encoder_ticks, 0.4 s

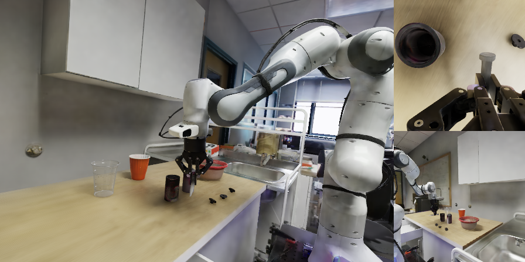R joints 4 -8 22 -135 -8 126 -88, 440 182 248, 4 -16 -99, -88 -47 4, 13. Camera 85 741 464, 54 -84 -6, -83 -54 9
2097,1959,2297,513,1959,3483,1051,13

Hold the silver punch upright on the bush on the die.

2111,1990,2265,447,2076,3598,944,0
